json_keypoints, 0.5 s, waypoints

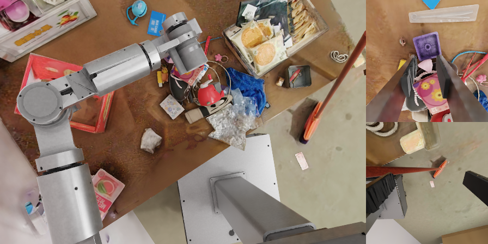R 412 -525 82, -3 0 -100, 2 -100 -1, 96. L 578 226 95, 7 -1 -100, 33 -94 3, 26. Camera 342 293 960, 0 -8 -100, -16 -98 8
{"right": {"points": [415.6, -525.7, 202.4, 411.4, -467.2, 82.7, 413.5, -583.1, 82.1]}, "left": {"points": [570.6, 227.3, 214.7, 586.0, 204.8, 95.6, 570.8, 247.7, 94.2]}}

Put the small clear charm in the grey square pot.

{"left": {"points": [581.1, 285.2, 174.9, 590.5, 265.4, 54.8, 571.3, 306.4, 55.1]}}
